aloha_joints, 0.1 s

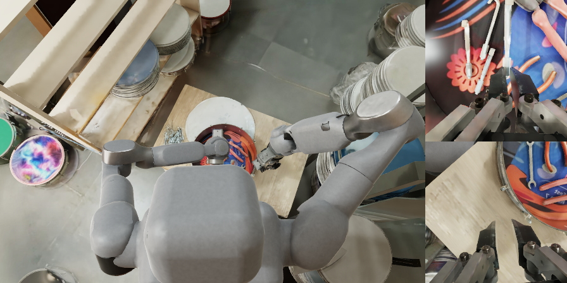R joints 45 49 -127 112 22 -13 -26, 306 -222 179, -6 8 -100, 82 58 0, 20. L joints 10 -75 68 -82 -123 11 -66, 387 -25 70, 19 -2 -98, -4 -100 1, 8. Camera -1 -15 1415, 33 1 -95, -2 -100 -2
[0.180, -1.311, 1.195, -1.438, -2.146, 0.189, -1.151, 0.09, 0.788, 0.853, -2.221, 1.950, 0.379, -0.235, -0.458, 0.22]

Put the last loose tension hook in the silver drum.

[0.215, -1.350, 1.216, -1.344, -2.114, 0.185, -1.094, 0.00, 0.788, 0.853, -2.221, 1.950, 0.379, -0.235, -0.458, 0.23]
